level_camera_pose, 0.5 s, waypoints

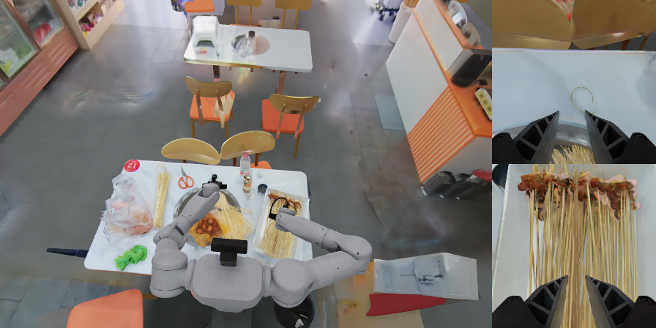R 227 1293 538, 10 92 38, 96 0 -27, 17. L -143 1359 795, 2 72 70, 100 0 -4, 28. Camera 1407, 2 82 57, 100 -3 0
R557823385510592538596500473017 L464840449502572570600500496028

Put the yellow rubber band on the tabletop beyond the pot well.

R557821385511592538596500473018 L464840449502572569600500497026
